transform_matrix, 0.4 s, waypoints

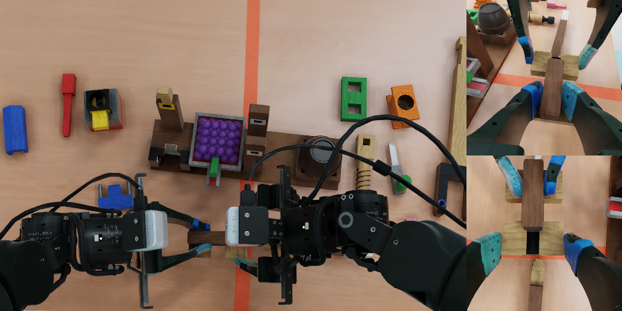R 188 -3 67, 2 67 -74, 100 2 5, 49. L 186 48 74, 12 -93 -33, -99 -11 -5, 16. Camera 44 4 914, 29 1 -96, 3 -100 0
right matrix: -0.055 0.998 0.024 0.188 0.742 0.025 0.670 -0.003 0.668 0.054 -0.742 0.067; gripper: 0.049
left matrix: -0.011 -0.993 0.118 0.186 -0.338 -0.108 -0.935 0.048 0.941 -0.050 -0.335 0.074; gripper: 0.016

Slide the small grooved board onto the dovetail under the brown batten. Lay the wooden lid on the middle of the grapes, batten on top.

right matrix: -0.055 0.998 0.030 0.187 0.741 0.020 0.672 0.010 0.670 0.059 -0.740 0.067; gripper: 0.008
left matrix: -0.009 -0.993 0.119 0.186 -0.340 -0.109 -0.934 0.048 0.940 -0.049 -0.337 0.074; gripper: 0.000
